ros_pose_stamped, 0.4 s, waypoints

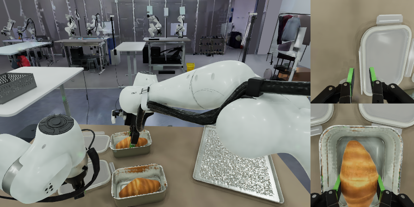R 596 78 42, -4 24 -97, 98 18 0, 63. L 349 221 45, 30 14 -94, 86 40 33, 28. Camera -80 -44 573, 90 1 -44, 1 -100 -1
right_pose: {position: {x: 0.5963, y: 0.0780, z: 0.0419}, orientation: {x: -0.635, y: -0.762, z: -0.079, w: 0.096}}
right_gripper: {position: 0.0631}
left_pose: {position: {x: 0.3485, y: 0.2214, z: 0.0447}, orientation: {x: 0.530, y: 0.832, z: 0.141, w: 0.088}}
left_gripper: {position: 0.0280}

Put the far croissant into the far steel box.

right_pose: {position: {x: 0.5969, y: 0.0787, z: 0.0278}, orientation: {x: -0.635, y: -0.762, z: -0.080, w: 0.098}}
right_gripper: {position: 0.0228}
left_pose: {position: {x: 0.3528, y: 0.2220, z: 0.0311}, orientation: {x: 0.529, y: 0.832, z: 0.141, w: 0.088}}
left_gripper: {position: 0.0287}
